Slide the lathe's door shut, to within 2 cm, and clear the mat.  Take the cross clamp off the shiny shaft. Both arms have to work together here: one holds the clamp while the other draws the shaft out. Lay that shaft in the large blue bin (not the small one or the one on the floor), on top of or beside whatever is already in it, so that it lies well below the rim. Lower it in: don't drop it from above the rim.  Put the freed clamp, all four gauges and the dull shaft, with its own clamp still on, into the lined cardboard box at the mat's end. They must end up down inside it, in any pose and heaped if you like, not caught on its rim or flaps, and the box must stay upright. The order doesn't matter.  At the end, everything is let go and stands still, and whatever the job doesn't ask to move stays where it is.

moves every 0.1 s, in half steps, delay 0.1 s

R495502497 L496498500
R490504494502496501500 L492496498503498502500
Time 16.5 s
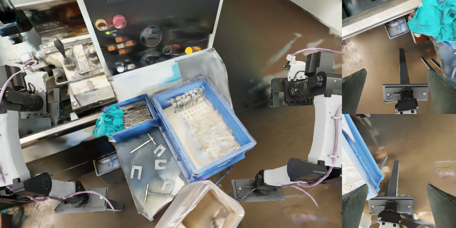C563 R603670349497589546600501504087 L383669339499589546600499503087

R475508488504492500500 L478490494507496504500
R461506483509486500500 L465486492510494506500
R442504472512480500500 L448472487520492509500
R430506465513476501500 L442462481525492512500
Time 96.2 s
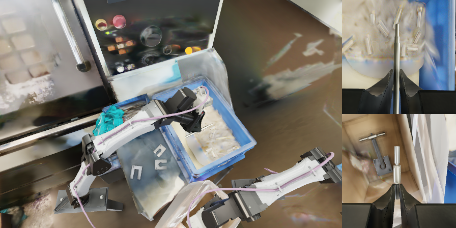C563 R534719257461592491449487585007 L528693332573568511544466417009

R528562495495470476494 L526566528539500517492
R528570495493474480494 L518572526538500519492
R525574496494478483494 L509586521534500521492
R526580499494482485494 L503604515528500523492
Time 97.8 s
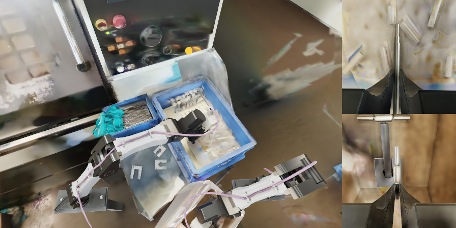C563 R541752258479597484431497572007 L531721337562573529545497411009

R514522499496500495494 L503530499503500506492
R513524501496500495494 L503528499503500506492
R513522501496500495494 L503526499504500505492
R514516499496500495494 L503526499504498505492
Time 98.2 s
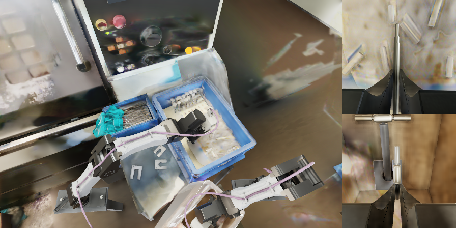C563 R542755258480597484431497572007 L531722337562573529545497411009

R512510500 L499524497503498506492
R510508499 L499522497502500505492
R510508499 L499520497
R510508499 L499520497500500504518
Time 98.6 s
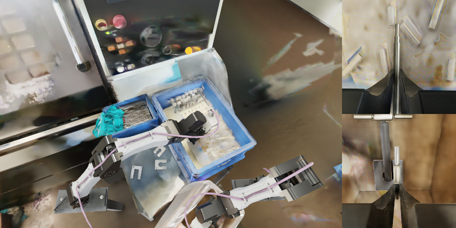C563 R542756258480597484431498572007 L532723337562572531545500411009

R510506499 L497518496497500505518
R505504498 L497518496497500505514
L499518493
L499516493
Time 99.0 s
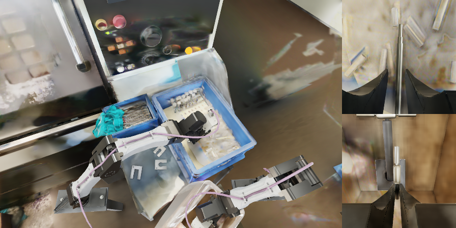C563 R543756258481597482431500572007 L532723338561572533546502411025

L499516493
R500500500500500500515 L500516491
R500500500500500500515 L500516491
R500500500500500500512 L499516493
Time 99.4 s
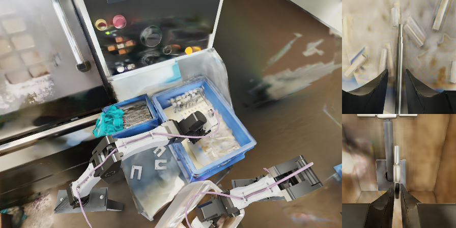C563 R543757258482597482431500572014 L532723338561572533546502411025

L499516493
L499516493
L499516493
L500516491
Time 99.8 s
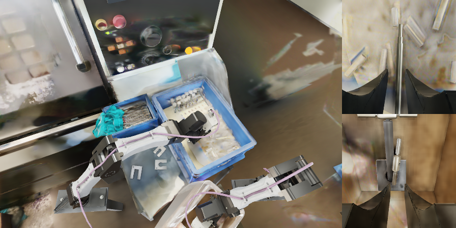C563 R543757258482597482431500572020 L532723338561572533546502411025

L499516493
L499516493
L500516491
L499516493
L499516493
L499516493
L500516491
L499516493
L499516493
L499516493
L499516493
L499516493
R496496500 L501510494
R492492498 L504506493
R486478497 L511490497
R479464493 L516476500
R467438489 L513448501
